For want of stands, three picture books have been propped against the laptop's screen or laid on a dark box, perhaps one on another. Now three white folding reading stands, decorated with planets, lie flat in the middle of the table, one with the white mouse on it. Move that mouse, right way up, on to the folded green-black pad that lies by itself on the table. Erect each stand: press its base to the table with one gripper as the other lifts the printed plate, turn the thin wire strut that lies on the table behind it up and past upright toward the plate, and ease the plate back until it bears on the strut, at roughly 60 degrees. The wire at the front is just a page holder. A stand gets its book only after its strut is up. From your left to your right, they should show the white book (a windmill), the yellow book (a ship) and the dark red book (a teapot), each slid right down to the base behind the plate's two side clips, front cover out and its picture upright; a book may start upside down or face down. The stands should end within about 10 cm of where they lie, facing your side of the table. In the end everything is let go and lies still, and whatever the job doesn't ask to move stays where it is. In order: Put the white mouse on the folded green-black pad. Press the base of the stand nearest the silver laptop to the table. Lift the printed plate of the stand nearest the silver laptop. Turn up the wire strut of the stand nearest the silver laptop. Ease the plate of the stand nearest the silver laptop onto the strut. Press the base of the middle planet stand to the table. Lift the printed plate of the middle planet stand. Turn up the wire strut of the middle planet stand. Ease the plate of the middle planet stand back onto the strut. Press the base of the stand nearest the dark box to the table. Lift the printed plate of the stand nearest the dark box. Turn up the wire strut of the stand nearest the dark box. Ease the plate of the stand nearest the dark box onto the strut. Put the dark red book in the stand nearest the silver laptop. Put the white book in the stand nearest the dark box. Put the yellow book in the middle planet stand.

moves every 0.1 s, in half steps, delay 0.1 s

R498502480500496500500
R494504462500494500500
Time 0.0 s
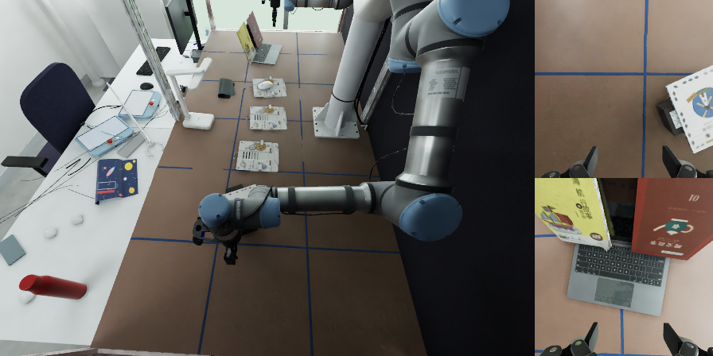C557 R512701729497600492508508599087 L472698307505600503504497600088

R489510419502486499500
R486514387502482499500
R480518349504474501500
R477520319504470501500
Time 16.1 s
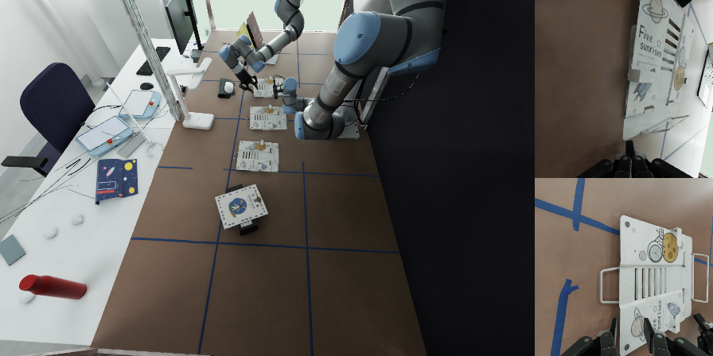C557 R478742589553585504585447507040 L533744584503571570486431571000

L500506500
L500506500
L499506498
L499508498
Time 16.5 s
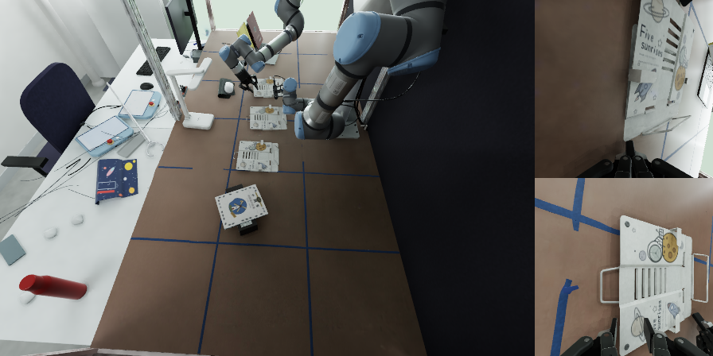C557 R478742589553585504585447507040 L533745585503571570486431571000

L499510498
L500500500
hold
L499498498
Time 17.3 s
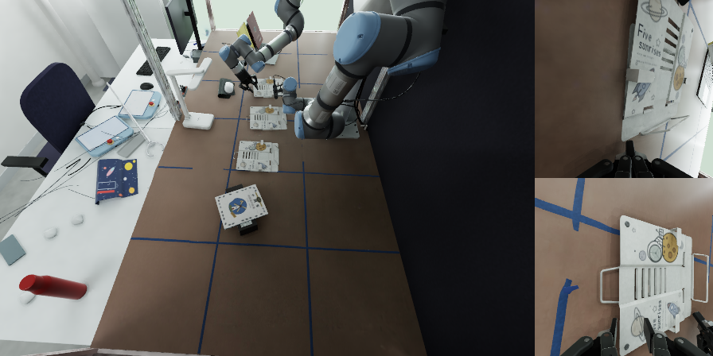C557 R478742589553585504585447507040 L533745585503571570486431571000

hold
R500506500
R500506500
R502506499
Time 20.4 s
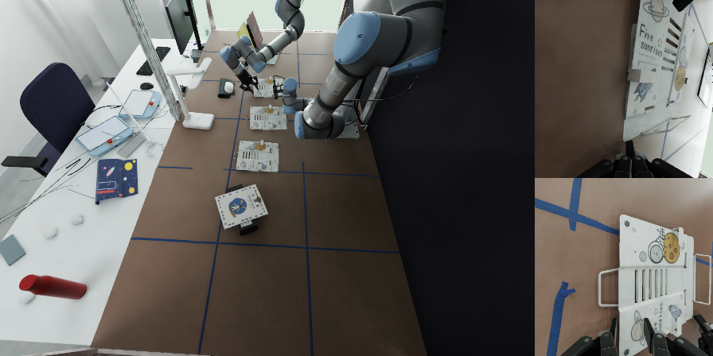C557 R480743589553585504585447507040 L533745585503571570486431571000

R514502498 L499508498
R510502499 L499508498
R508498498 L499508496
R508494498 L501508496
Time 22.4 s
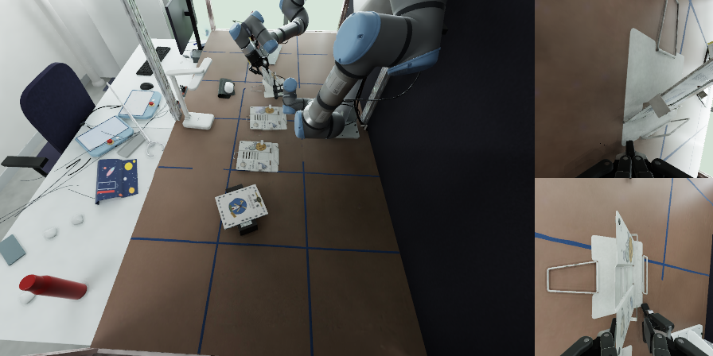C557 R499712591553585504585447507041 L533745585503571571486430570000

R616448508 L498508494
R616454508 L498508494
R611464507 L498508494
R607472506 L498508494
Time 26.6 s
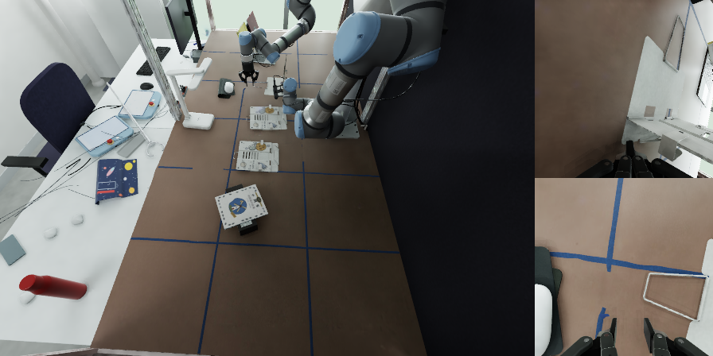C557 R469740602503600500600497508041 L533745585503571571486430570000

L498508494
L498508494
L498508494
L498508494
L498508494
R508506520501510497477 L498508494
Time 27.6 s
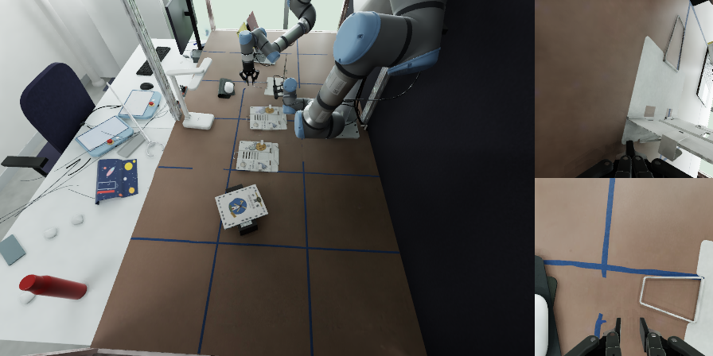C557 R470741605504600500600496502023 L533745585503571571486430570000

R529536560501528496500 L498508494
R521530540501518497500 L498508494
R512524526501510497500 L498508494
R509516514 L498508494
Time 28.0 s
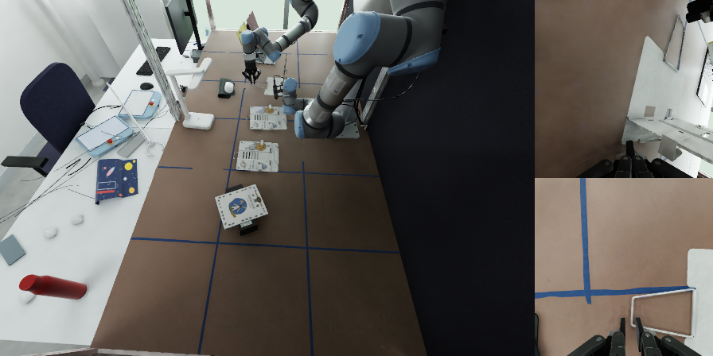C557 R473744612506600499599494490018 L533745585503571571486430570000

R507512508 L498508494
R506508505 L498508494
R506506505 L498508494
R505506503 L498508494
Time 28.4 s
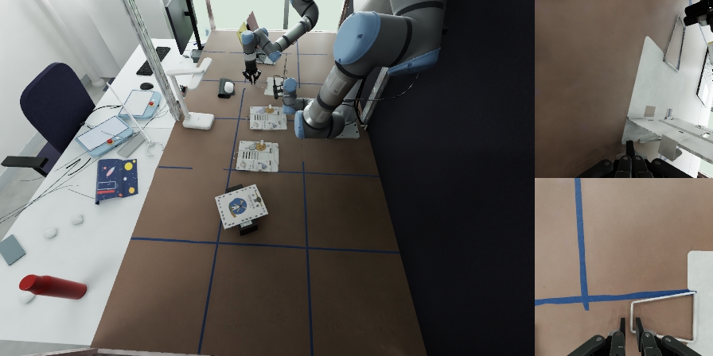C557 R474745613507600499599493488018 L533745585503571571486430570000

R504504501 L498508494
L498508494
L498508494
L498508494
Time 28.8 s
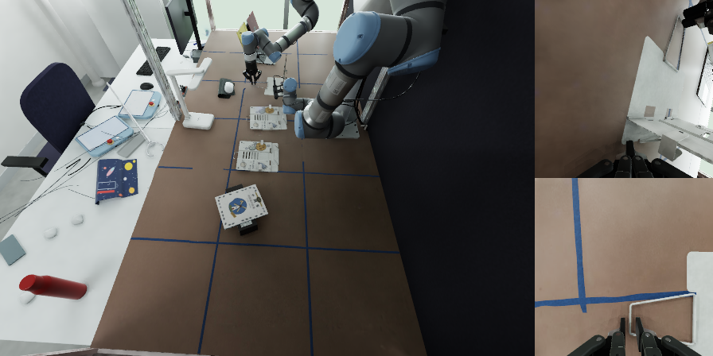C557 R474746614507600499599493488018 L533745585503571571486430570000

R498500501 L498506494
R498502501499500503500 L498508494
L498508494
R498504501 L498508494
R498506501 L498508494
R500506500 L498508494
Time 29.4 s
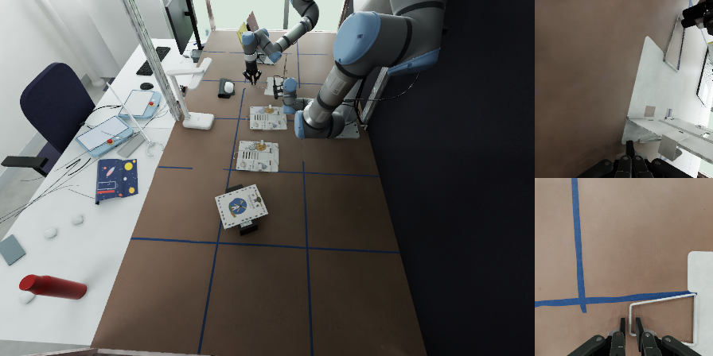C557 R474746614506600499599494488018 L533745585503571571486430570000

R500508500 L498508494
R500508500 L498508494
R500508500 L498508494
R498508501 L498508494
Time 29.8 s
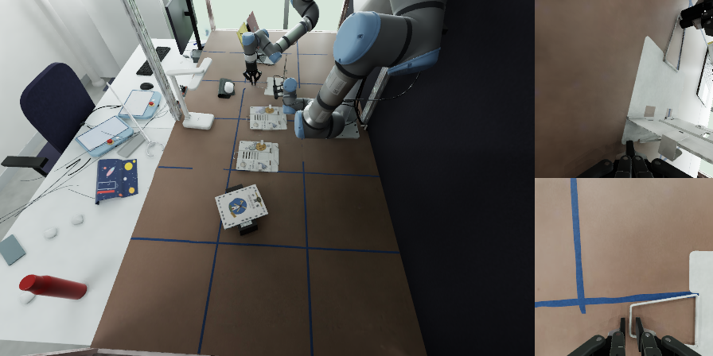C557 R474747614506600499599494488018 L533745585503571571486430570000

R498506501 L498508494
R500500500 L498508494
L498508494
R500498500 L498508494
L498508494
R506500500 L498508494
R510500499 L498508494
R514502498 L498508494
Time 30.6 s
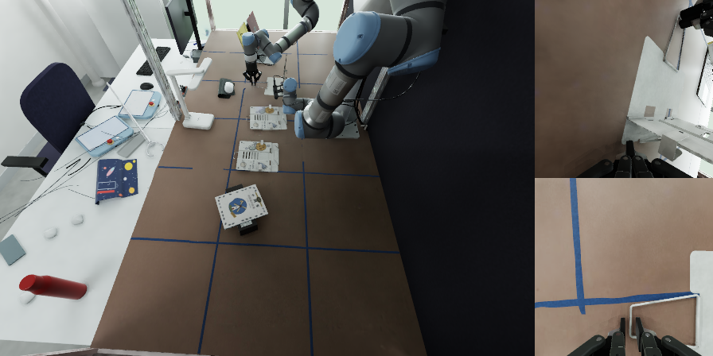C557 R474747613506600499599494488018 L533745585503571571486430570000

R516502497 L498508494
R514502498 L498508494
R510502499 L498508494
R508502500 L498508494
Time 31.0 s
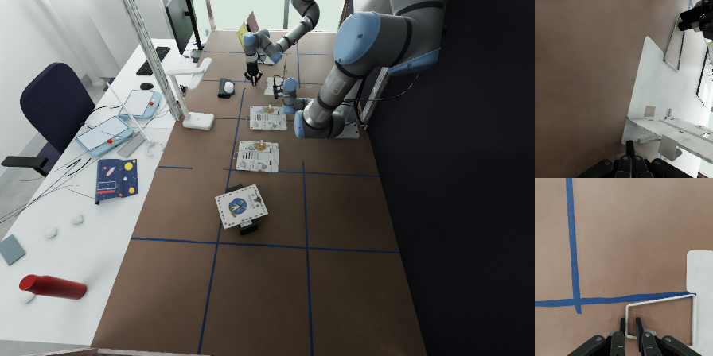C557 R476747613506600499599494488018 L533745585503571571486430570000

R504502501 L498508494
R504502501 L498508494
R504502501 L498508494
R504502501 L498508494
R504502501 L498508494
R504500501 L498508494
R506498500501500496500 L498508494
R506490500 L498508494
R506484500 L498508494
R508472498500500494500 L498508494
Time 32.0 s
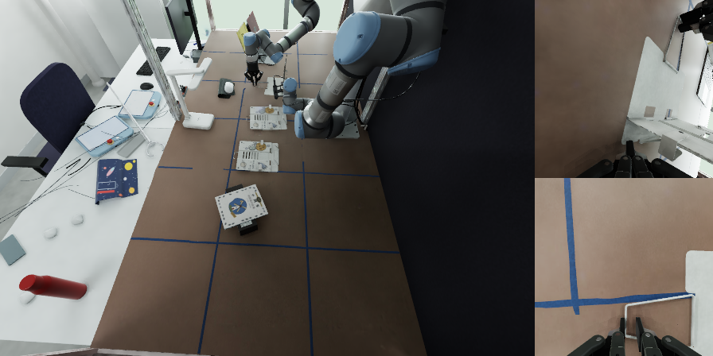C557 R477747614506600499599494488018 L533745585503571571486430570000

R505460494498500494500 L498508494
R506452494498500492500 L498508494
R508444493498500492500 L498508494
R515438493497500490500 L498508494
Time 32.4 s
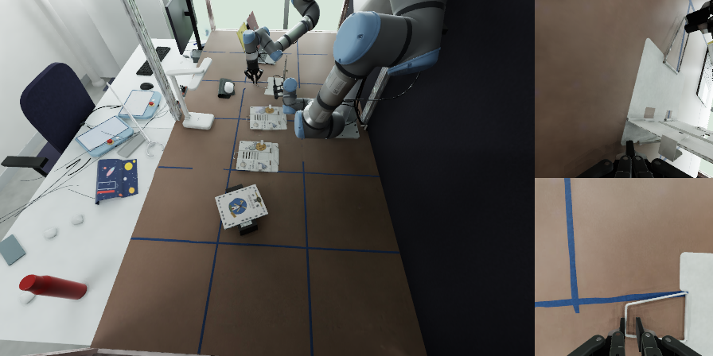C557 R477744614509600499599491488018 L534745585503571571486430570000

R520432492497500490500 L498508494
R531430492497500484500 L498508494
R541428491498500480500 L498508494
R556430493496500474500 L498508494
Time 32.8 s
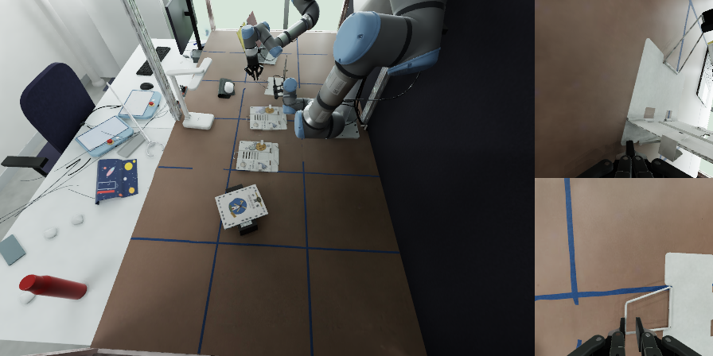C557 R480736613513599498598487488018 L534745585503571571486430570000

R568434491497500470500 L498508494
R580440488497500476500 L498508494
R590448486497500484500 L498508494
R598464486498500492500 L498508494
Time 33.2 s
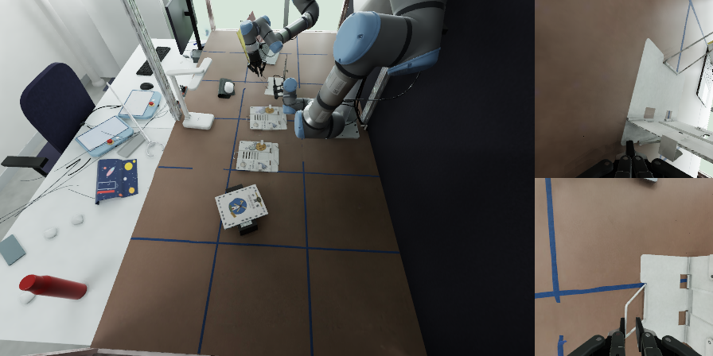C557 R488729612524597497596475489018 L533745585503571571486430570000

R605478488 L498508494
R597490488 L498508494
R585496490 L498508494
R560500492 L498508494
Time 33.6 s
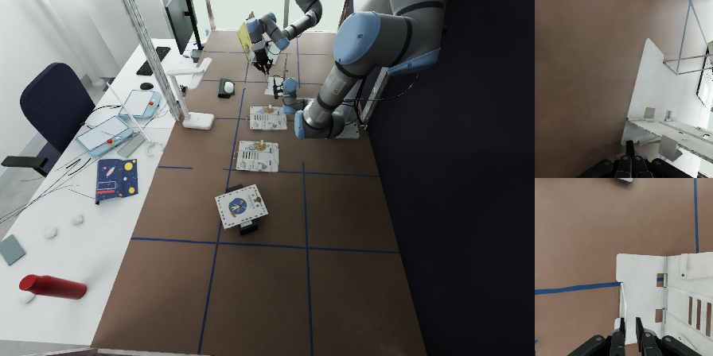C557 R500725611527596497596473489018 L533745585503571571486430570000

R538500494 L498508494
R520500498 L498508494
R510498499 L498508494
R504498499 L498508494
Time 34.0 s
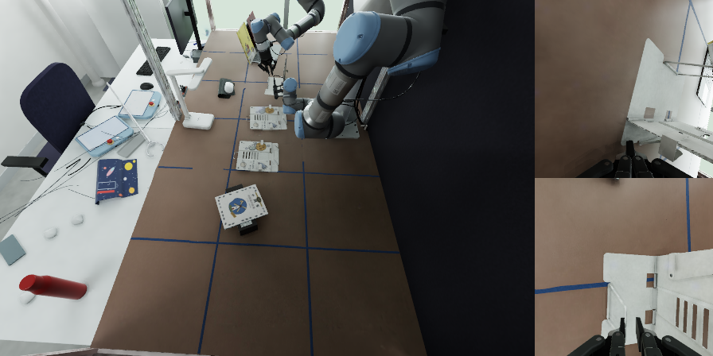C557 R506726610527596497596473489018 L533745585503571571486430570000

L498508494
L498508494
L498508494
L498508494
R508502498499500498482 L498508494
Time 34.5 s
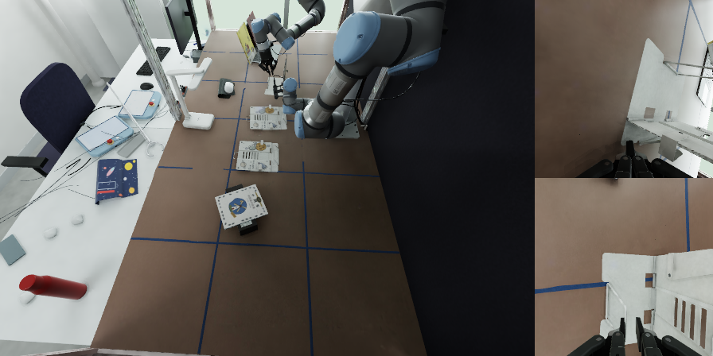C557 R506725610527596497596473489018 L533745585503571571486430570000

R518504497501502496482 L498508494
R534510494500502492482 L498508494
R548516491499504490490 L498508494
R556524491498506486493 L498508494
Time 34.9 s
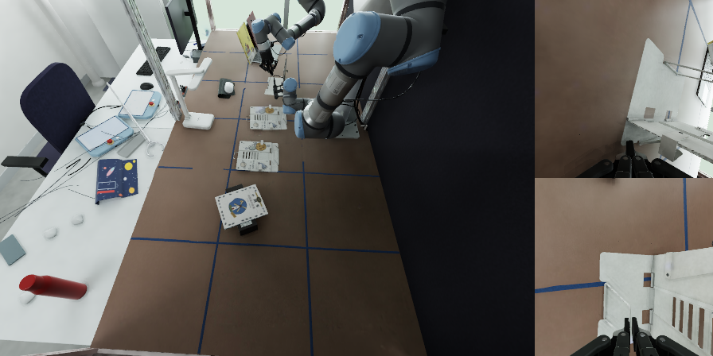C557 R507726609527596496595472489007 L533745585503571571486430570000

R562532489497506484500 L498508494
R560540490497506484500 L498508494
R556544491499506484500 L498508494
R546544494500506485496 L498508494
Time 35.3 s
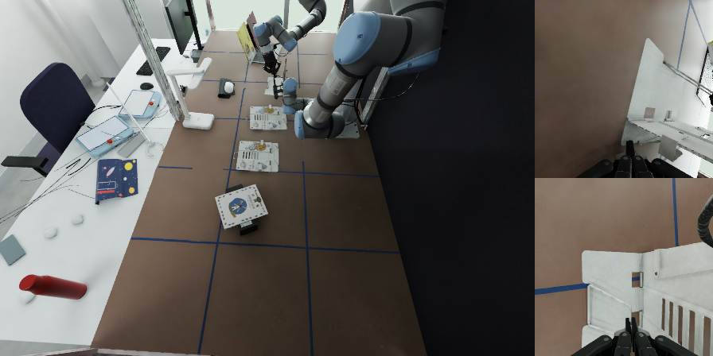C557 R515729608533594495593466487004 L533745585503571571486430570000

R539542496500506487497 L498508494
R527532498499504490497 L498508494
R516522499500502494496 L498508494
R509514501 L498508494
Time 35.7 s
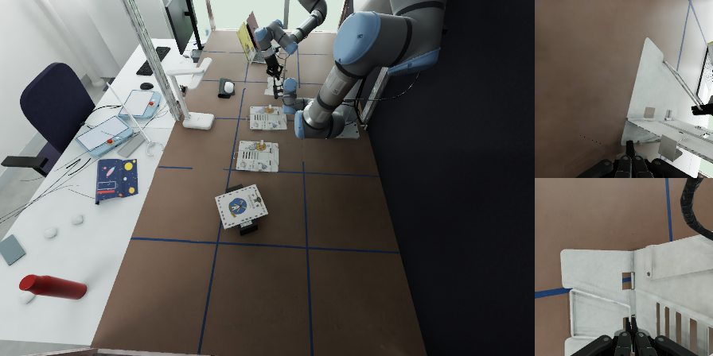C557 R519733607538592494591461485004 L533745585503571571486430570000

R504508501 L498508494
R503506501 L498508494
R501504502 L498508494
R501504502 L498508494
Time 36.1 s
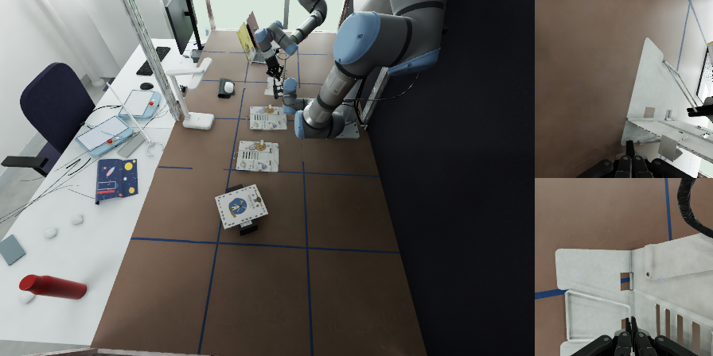C557 R520735607539592493590460485004 L533745585503571571486430570000

L498508494
L498508494
R495502504500500500529 L498508494
R491502505500500500529 L498508494
R483480505500500500529 L498508494
R475458506500500500529 L498508494
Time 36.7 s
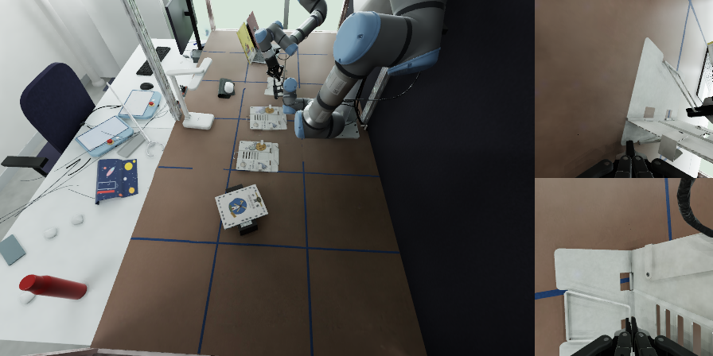C557 R520735607540592493590460485009 L533745585503571571486430570000

R466410492502500508518 L498508494
R462370478503500516500 L498508494
R461334464503500524500 L498508494
R460310454505500530500 L498508494
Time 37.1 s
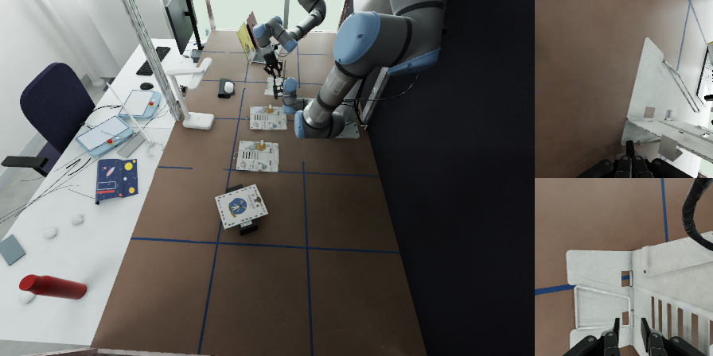C557 R517726606537593494591462485033 L533745585503571571486430570000

R474316451503498530500 L498508494
R489326451505498530500 L498508494
R521372460503498522500 L498508494
R549414468503500516500 L498508494
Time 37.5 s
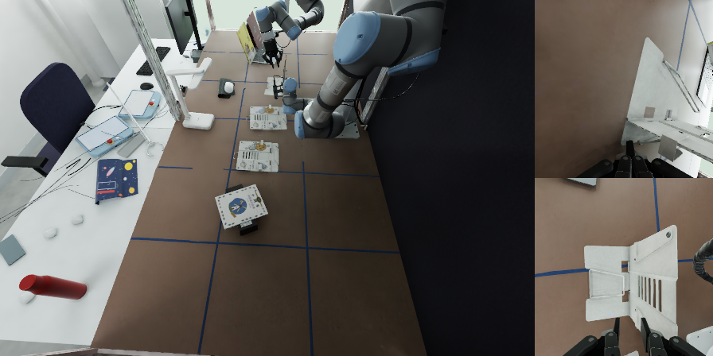C557 R514705600526597496595474485032 L533745585503571571486430570000

R566458477500500508500 L498508494
R574490481 L498508494
R562518489 L498508494
R546536492 L498508494
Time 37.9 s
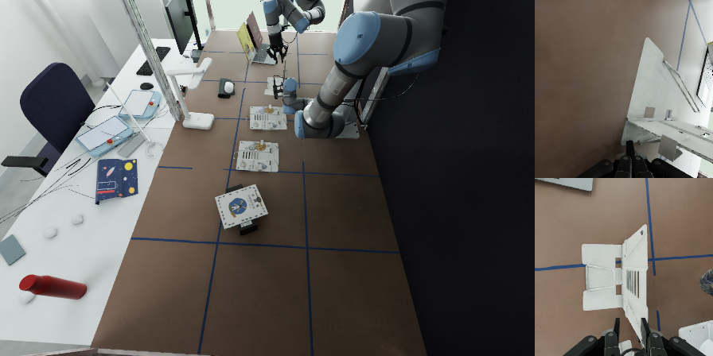C557 R520697597521598497597479485032 L533745585503571571486430570000

R522546497 L498508494
R502550499 L498508494
R475544506 L498508494
R450536509 L498508494
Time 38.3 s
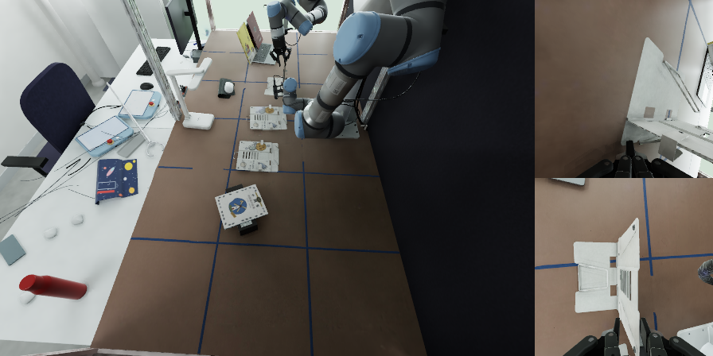C557 R524702596521598496597479485032 L533745585503571571486430570000

R433528513 L498508494
R418520513 L498508494
R416518514 L498508494
R416518514 L498508494
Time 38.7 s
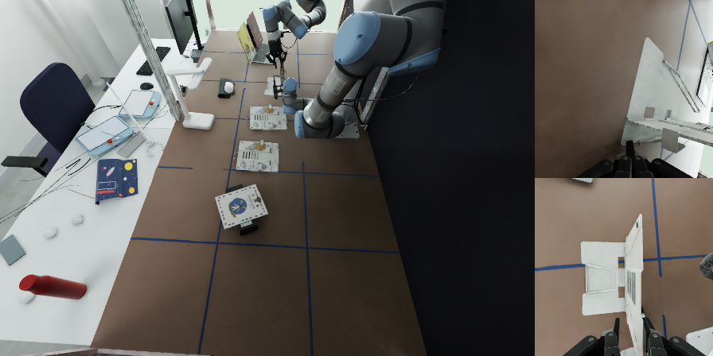C557 R518705597521598496597479485032 L533745585503571571486430570000

R428518510 L498502494
R438518509 L498496494
R446516509 L498492492
R452516507 L498490492
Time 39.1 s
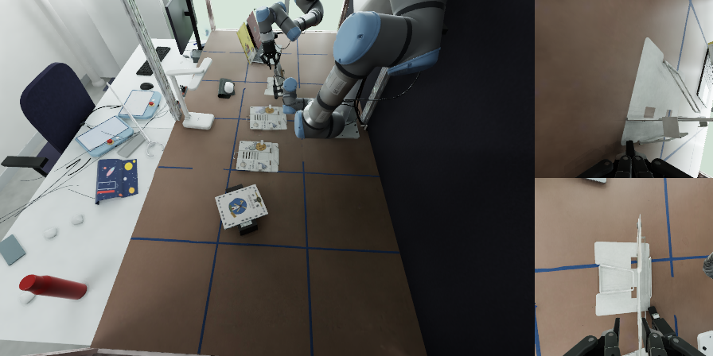C557 R508708599521598496597479485032 L533745585503571570486431571000

R458516507 L498488492
R460516506 L496488493
R470512505 L495488491
R480508502 L495488491
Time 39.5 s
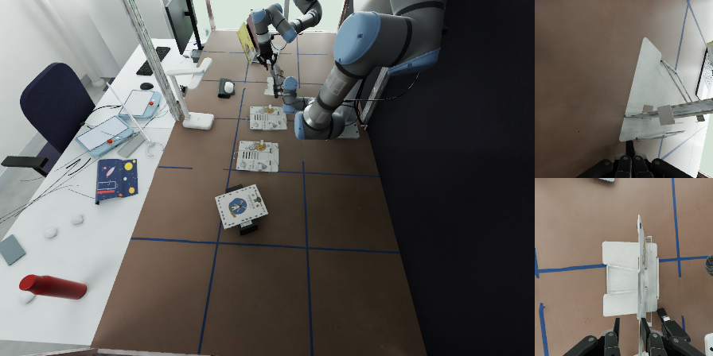C557 R503710600521598496597479485032 L533743585503571570486431571000

R494494502 L495488491
R506480498 L495488491
R504454499 L497488490
R500430500 L497488490
